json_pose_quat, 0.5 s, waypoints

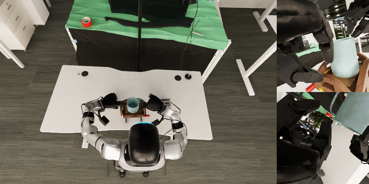R 308 -33 232, 66 35 -66, -2 89 45, 25, tips 3 66 131, 1 100 126, -44 44 62. L 299 130 187, 30 -43 -85, -6 88 -47, 24, tips 17 -65 130, 16 -94 132, -33 -36 59. Camera -133 37 1129, 50 -3 -87, -1 -100 2
{"right": {"position": [0.308, -0.033, 0.232], "rotation": [0.347, 0.072, 0.908, 0.221], "gripper": 0.025, "thumb": [0.003, 0.066, 0.131], "index": [0.001, 0.100, 0.126], "middle": [-0.044, 0.044, 0.062]}, "left": {"position": [0.299, 0.130, 0.187], "rotation": [0.140, -0.066, 0.959, -0.236], "gripper": 0.024, "thumb": [0.017, -0.065, 0.130], "index": [0.016, -0.094, 0.132], "middle": [-0.033, -0.036, 0.059]}}

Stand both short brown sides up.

{"right": {"position": [0.309, -0.035, 0.200], "rotation": [0.362, 0.066, 0.902, 0.228], "gripper": 0.031, "index": [0.002, 0.099, 0.126]}, "left": {"position": [0.299, 0.129, 0.186], "rotation": [0.141, -0.067, 0.959, -0.236], "gripper": 0.031, "index": [0.016, -0.093, 0.132]}}
